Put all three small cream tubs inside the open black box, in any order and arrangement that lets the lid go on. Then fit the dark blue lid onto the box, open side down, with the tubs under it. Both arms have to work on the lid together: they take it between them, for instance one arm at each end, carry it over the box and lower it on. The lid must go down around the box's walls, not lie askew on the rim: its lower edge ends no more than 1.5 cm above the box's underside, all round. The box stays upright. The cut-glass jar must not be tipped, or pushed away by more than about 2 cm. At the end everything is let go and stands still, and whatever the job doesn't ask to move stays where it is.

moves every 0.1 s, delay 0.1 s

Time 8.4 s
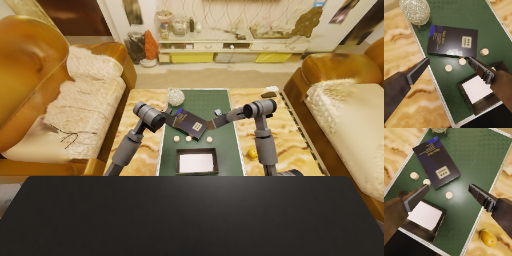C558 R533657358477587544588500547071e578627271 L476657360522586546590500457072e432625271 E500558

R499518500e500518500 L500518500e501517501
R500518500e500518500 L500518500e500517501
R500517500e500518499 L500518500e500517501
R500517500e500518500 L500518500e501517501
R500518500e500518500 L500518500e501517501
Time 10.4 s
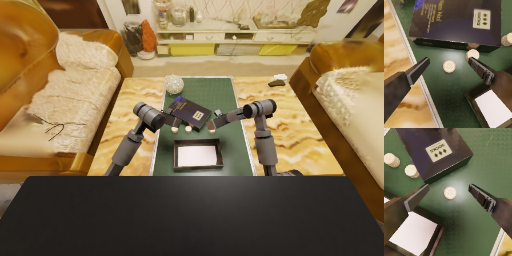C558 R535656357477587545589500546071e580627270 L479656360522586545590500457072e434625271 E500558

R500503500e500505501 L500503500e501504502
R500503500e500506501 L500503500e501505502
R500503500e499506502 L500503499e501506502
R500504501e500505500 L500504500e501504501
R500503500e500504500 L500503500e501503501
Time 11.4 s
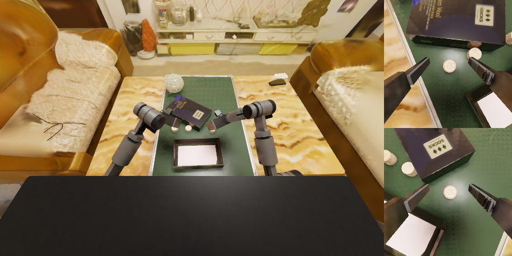C557 R530654358477587544588500547071e575623272 L473653361522586545590500457072e429621272 E500558

R500502500e500504500 L500503500e501503501
R500502500e500504500 L500502500e501503502
Re500503501 Le501503502
Re499503501 Le501503502
Re499503501 Le501502502
Re500503501 Le501503502
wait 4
R501511502 L501512499
R502522503 L502523498
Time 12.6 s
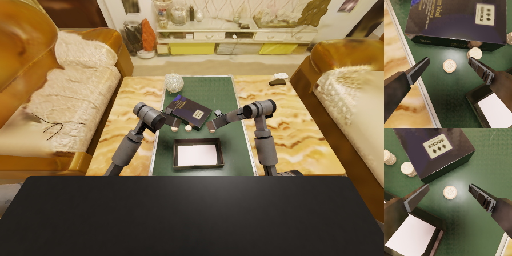C557 R530654359477586545589500547071e576623271 L473654361522586546590499457072e428621271 E500558

R503524502 L502525497
R502522502500500501500 L502524498
R501520501 L500522499
R501519500 L499520500
R500517500 L500518500
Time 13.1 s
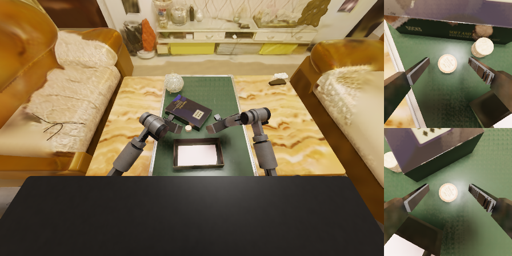C557 R531665360476586545589500546071e578625268 L474667360522586545590500457072e426624267 E500558

R500515500 L500516499
R500509499500500500460 L500508499499500500460
R500503499500500500460 L500502500499500500460
R500501500500500500466 L500500501500500500466
R500500500500500500479 L500501500500500500479
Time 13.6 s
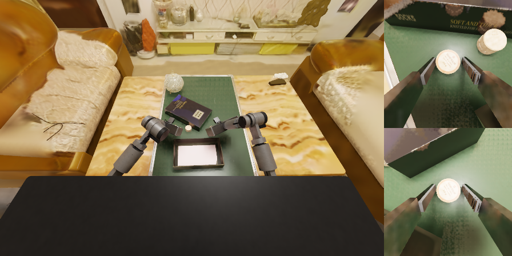C557 R531670360476586544589500546038e578626266 L474671360522587545590499457038e425624267 E500558

R500500500500500500489 L500501500500500500489
R500501500500500500489 L500501500500500500490
R500501500500500500489 L500501500500500500490
R500492500 L499492500
R500483500 L500483500
R500472500 L501472500
R500464501 L500464500
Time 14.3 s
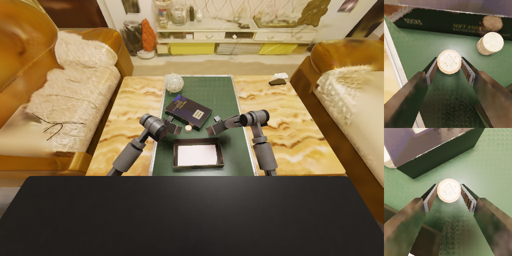C557 R531663360477587544588500547038e578625268 L473664360521587545591500458038e426623268 E500558

R500467501 L500467501
R500473500 L500473500
R500486500 L501486500
R499497501 L501497501
hold
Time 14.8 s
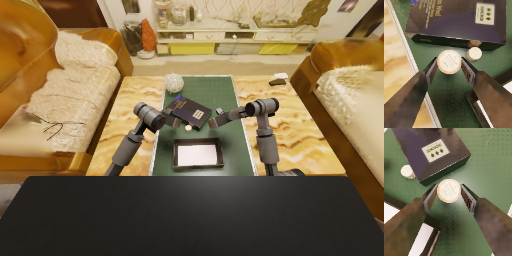C557 R531651360476586545588500547038e577622273 L473653360521587545591500458038e429621272 E500558

hold
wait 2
R497501486500494500490 L506501488500503500490
R493501472500488500490 L512501476500506500490
R491501462500485500490 L518501463500508501490
R490501457500483500490 L523501455500510501490
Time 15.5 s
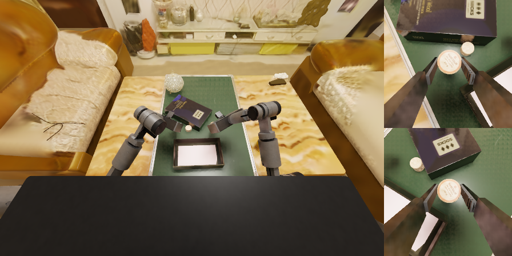C557 R528651350470586541580500559038e579624269 L478652351524587543587500451038e429623267 E500558

R490501456499482500490 L526502450500512500490
R490502456499482499490 L525502450500512500490
R491505459500482500490 L523506453499511500490
R491507462500482500490 L523509455499512500490
R494519471500488499490 L516520468500508500490e500507469
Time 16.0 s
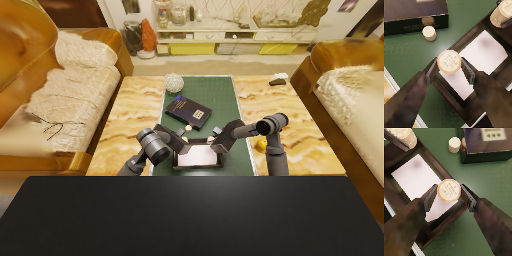C557 R523652327458587528555500583038e584629259 L493654325534587536574500432038e429627254 E500558

R496529481500494500490 L509530482e499506468
R499531490 L504531492
R500530497 L501528499
R500524499 L500522499
R500518499 L500517499e504501486
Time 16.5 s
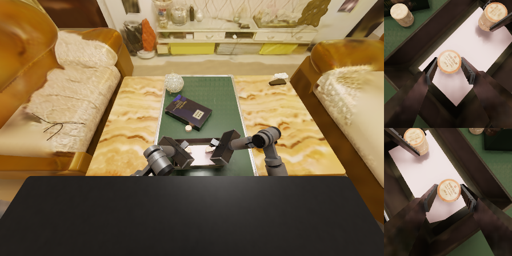C557 R522667322457587525551500586038e589631251 L495668321534587536572501430038e428630244 E500558

R500510500500500500519 L500509500500500500520e507500489
R500503500500500500519 L500502500500500500519
R500501500500500500511 L500501500500500500511
hold
hold
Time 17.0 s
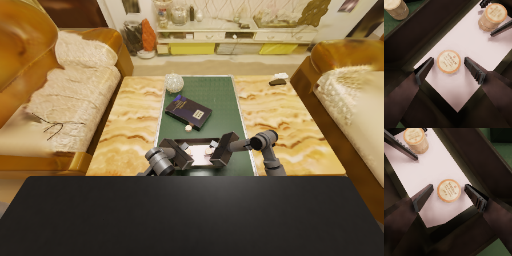C557 R522669322457587525551500586056e589631250 L495670321534587536572500431056e430629242 E500558

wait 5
R500487500 L500488500
R500474500 L500477500
R502470501497508503500 L500469502499499501500
R502469502494515506500 L500463503498497501500e531488511
R507476508493519507494 L501473524496495502514e535482527
R512482514492522508494 L502485543494493504514
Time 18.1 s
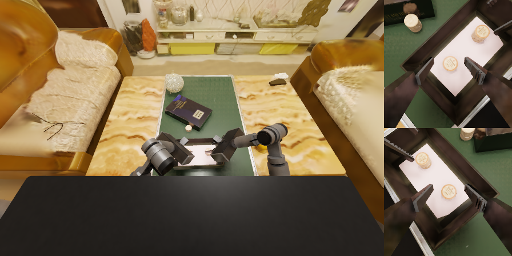C557 R524655324456585528566510575053e585630253 L494656325530589534575500434064e438624250 E500558

R517489518492523509500 L503491552495493505506
R520494521492523509500 L504495555495493504500
R523496523491523508500 L503497553495494503500e502472558
R523496524491523508500 L503497551496495503500e495470558
R521496523492521508500 L501495544497496503500
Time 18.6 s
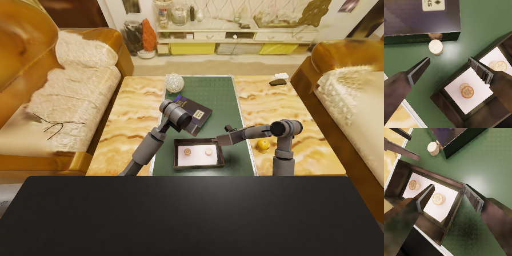C557 R535651335456583534588532536051e580629255 L496654352519594527582499443070e447611274 E500558

R520496521493519507500 L501498532498497502500
R511497511497510504500 L501499517
R502499503 L500498505e495497508
Le495500504
hold
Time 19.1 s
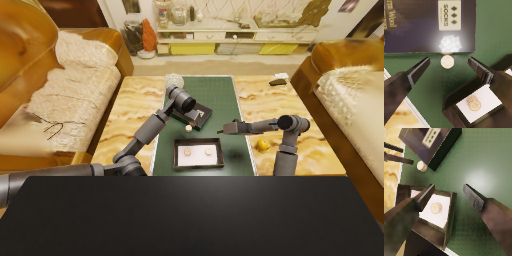C557 R540649341456582536590539519051e578628258 L496653360518595526584499445070e446603286 E500558

hold
hold
hold
hold
L500512498
L499522497
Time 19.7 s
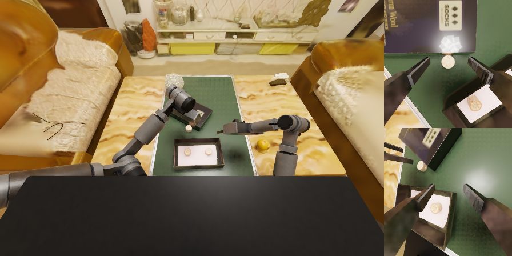C557 R540649341456582536590539519051e578628258 L496655360518595526584499445070e445603286 E500558

L498525498
L499523499499499500500e489507502
L499521499e488505504
L499519500
L500517500
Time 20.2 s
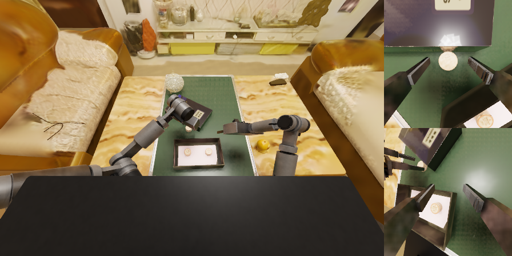C557 R540649341456582536590539519051e578628258 L495667360517595525584499446070e441607285 E500558

L500515500
L500508500500500500460
L500503500500500500460e495501503
L500501501501500500467e496501503
L499500501501500500480
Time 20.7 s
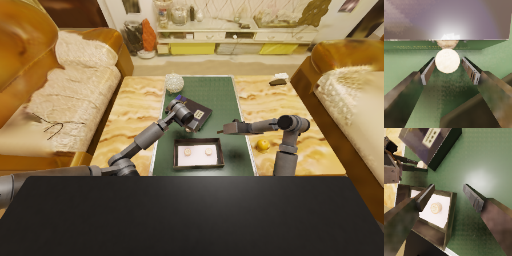C557 R540649341456582536590539519051e578628258 L495671359517595525584499446038e440607285 E500558

L500500500500500500490
L500501500500500500490
L500501500500500500490
L500491500
L500483500
L500473500
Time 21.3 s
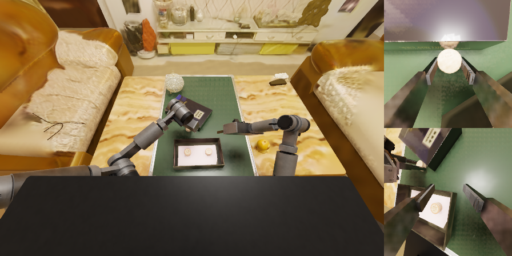C557 R540649341456582536590539519051e578628258 L494668360517595526585500447038e440607286 E500558

L500464500
L501467500
L501473500e497491512
L500486500e495495510
L499498501
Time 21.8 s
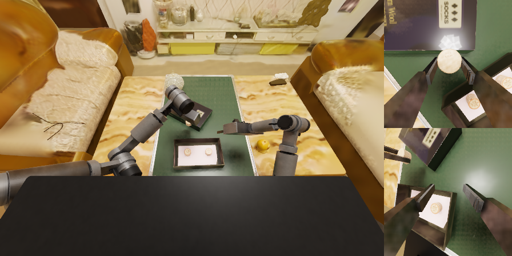C557 R540649341456582536590539519051e578628258 L496652360518595526584499446038e441603289 E500558

hold
hold
hold
L504501488500503500490
L508501476500506500490
L512502463500509500490
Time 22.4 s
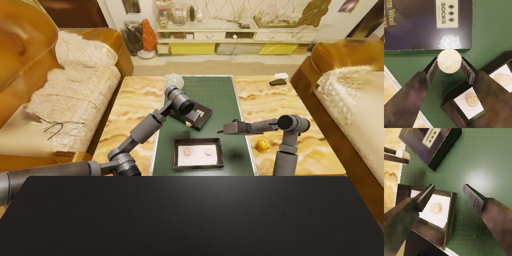C557 R540649341456582536590539519051e578628258 L497652355519595525582499443038e440605287 E500558

L516501454500512500490
L517502450500513501490e498516483
L517502450500513501490e499514483
L516507453499513500490
L515512457499513500490
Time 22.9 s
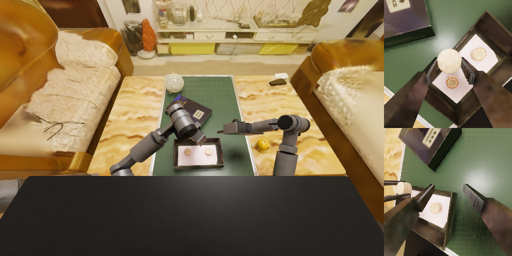C557 R540649341456582536590539519051e578628258 L507653329523595520566500425038e440613277 E500558

L509522471500507500490
L504530484
L501530493e500511479
L500527499e503509480
L499523499
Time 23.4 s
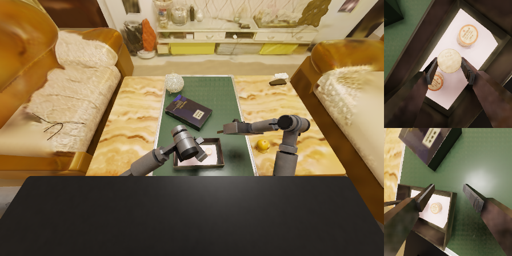C557 R540649341456582536590539519051e578628258 L508667321523595518561500421038e438619269 E500558

L501516499
L500509500500500500520
L500502500500500500520e503501495
L500500500500500500512e504501495
L499502499
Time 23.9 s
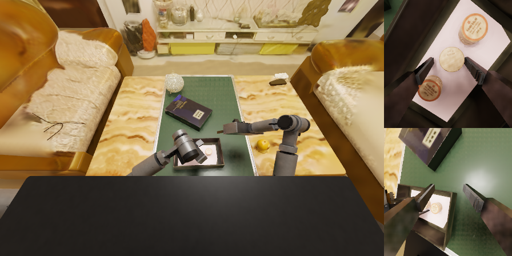C557 R540649341456582536590539519051e578628258 L508671321524595519561500421057e438620266 E500558

hold
hold
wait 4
R498502504497508503481 L500487500
R496503509495516506481 L500473500
R496503511495517507490 L500465501498494496500
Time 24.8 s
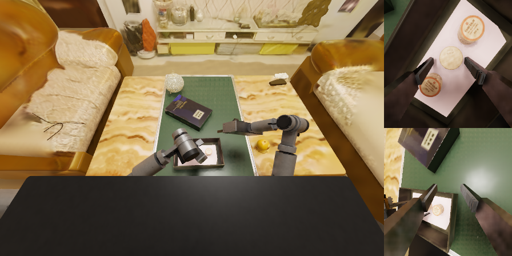C557 R539650343457582538590544507035e575627257 L508665321524595519562500421057e440620265 E500558

R496503510495517507500 L500462501495487491500
R496503510494517507500 L500464502494481488500e512497491
R495502510494517507500 L499467505493479486500
R495502510495517507500 L492480515492479486466
R496503510495517507500 L487491525492478486466
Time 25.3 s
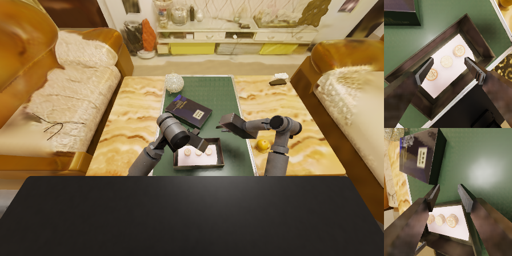C557 R537651348459580544579555473032e566625256 L507647324539590518581476447047e445618264 E500558

R496503510494517507500 L484496531493478486476e488505505
R495502509494517507500 L482499535493478486489e483506509
R496502510495517507500 L481500536493478486500
R496502510495517507500 L482500535493478486500
R496503509495517507500 L481500536492478486500
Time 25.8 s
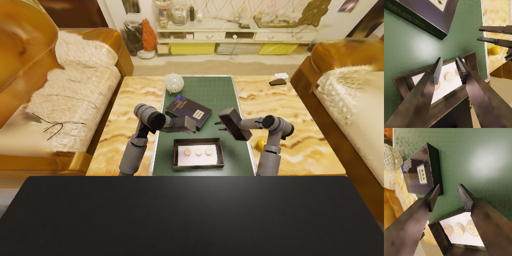C557 R535652354464580548557559443032e557621255 L497646342553581526585448489024e441619265 E500558

R496502509495517507500 L482499535492479486500e489502508
R496502509494517507500 L482499535493478486500e486504507
R496502509494517507500 L481499536493478486500
R496502509495517506500 L481501535493478486500
R497502509495517506500 L482500535493478486500
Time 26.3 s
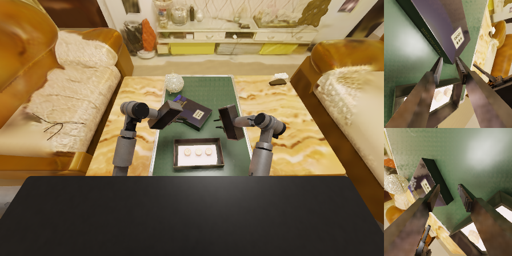C557 R533654358470581550527558423032e549617255 L487646362559570540563429530024e438619268 E500558

R497502509495517507500e496497505 L482502535492479485500e494500507
R497502508495517507500e499499506 L481503536493479485500e491501508
R497502508495516507500 L477505542496486491500
R497502509495516507500 L475507546498494497500
R496502508495517507500 L473508550
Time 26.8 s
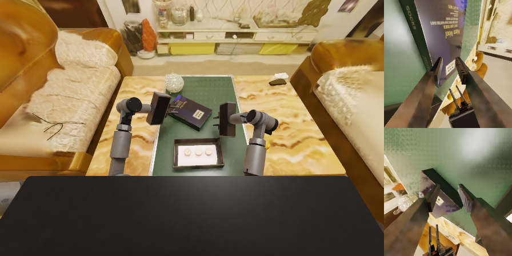C557 R532655363475582551492551414032e545613258 L477648383560562550535423553024e433615276 E500558

R497502508494517506500e500498508 L471510553
R497502508494517507500e504500511 L473510551
R498501508495517506500 L472509550
R497501507495517506500 L478508540
R497502508495517507500e501497510 L482504533
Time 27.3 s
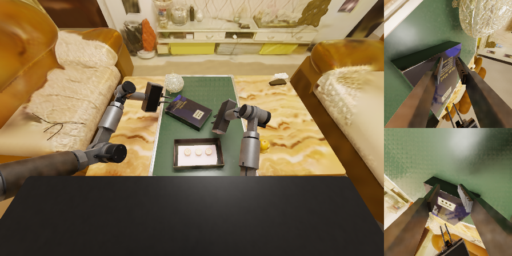C557 R530656367481585549457538418032e543611262 L462655408560562551535423553024e419603297 E500558

R498501505497509504500e505502507 L490502518
L496500504
hold
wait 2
R499511500 L501511497
R497521501 L502521495500499499500
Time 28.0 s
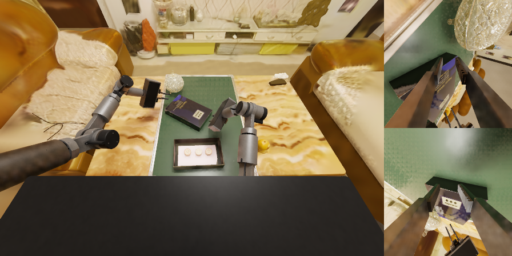C557 R529657369482585549449534421032e544610264 L461656412560562551535423553024e415596303 E500558

R495524501 L502524495
R494524502e512510499 L503523495500498500500
R493516503e512509502 L506515495
R494508504 L508509494
R492504505 L508504494
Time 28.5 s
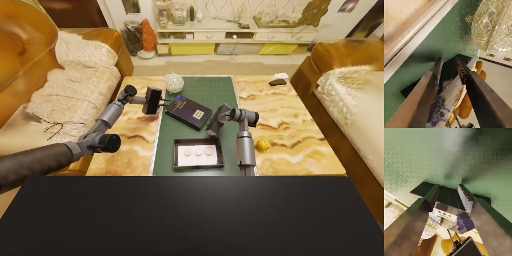C557 R526667370482586548449534421032e547613264 L462666410558562553533423554024e416600300 E500558

R491501506 L508502494
R495500503 L505501496
R499500501e504503501 L502501499
Re504503501
hold
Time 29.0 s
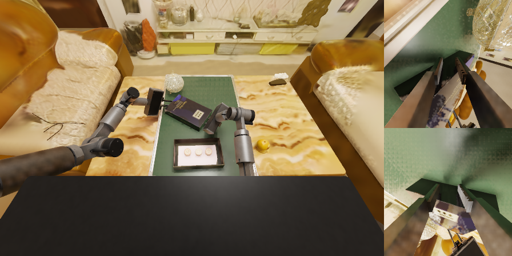C557 R524667371483586548449534421032e548612265 L464666409558562553533423554024e418602298 E500558

hold
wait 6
R498501501 L502501498
R498501501 L503500498
R499501501 L502501499
hold
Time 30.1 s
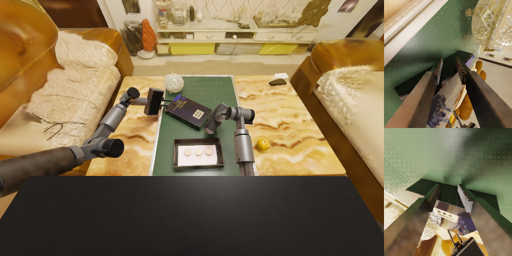C557 R524668372483586548449534421032e548612266 L464666409557562554534422553024e418602298 E500558

R499491500 L501491499
R499482500 L501482499
R499475501 L501476499
R499470500 L501472499
R498469500 L502472499
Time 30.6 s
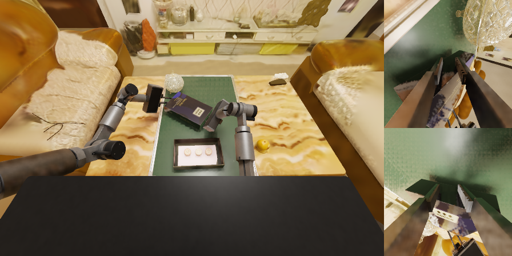C557 R524658371483586548449534421032e547611268 L464656409558562554534422553024e419603297 E500558

R499470500e504498510 L501471499
R499483501e506502508 L501484499
R500496501 L501496499
L501501499
hold
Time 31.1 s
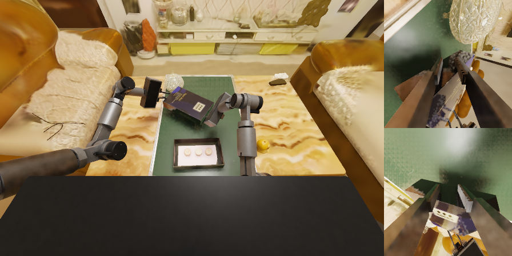C557 R524650372483586548449534421032e547610269 L464649409558562554534422553024e421603296 E500558

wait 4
B495501500
B490501500
B485501500
B482501500
B482501500
B482500500
B482500500
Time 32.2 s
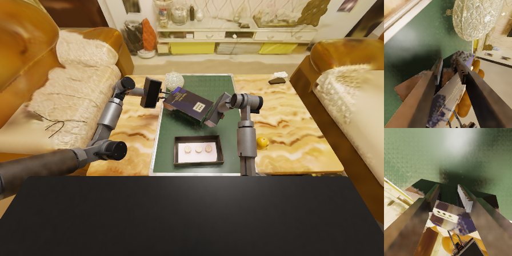C558 R521654371484586548448534421032e543613269 L461652408558562553534422553024e417607297 E500558

B482500500
B482500500
B482500500
B482499500
B482499500
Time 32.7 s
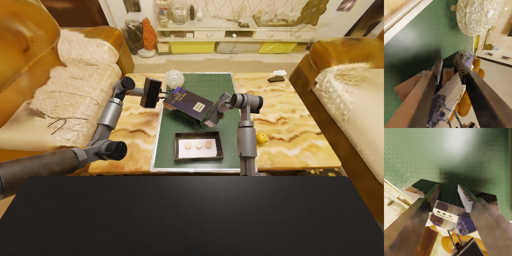C558 R525653367483586548449534421032e548612266 L465651404558562553534422553024e422606292 E500558

B482499500
B482499500
B482499500
B482499500
B482499500
